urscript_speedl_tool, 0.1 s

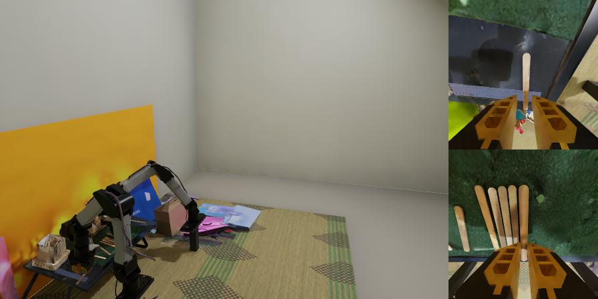R -546 816 1395, -7 100 7, 30 -4 95, 8. L -616 833 1131, -11 99 4, 99 12 -11, 20. Camera 855, 0 25 97, 100 0 0

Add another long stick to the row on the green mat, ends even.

speedl(in_tool([0.002, 0.003, 0.001, -0.02, 0.01, 0.00]), a=5) # right
rq_move(242) # right
speedl(in_tool([0.015, 0.007, 0.000, -0.01, 0.28, 0.05]), a=5) # left
rq_move(201) # left
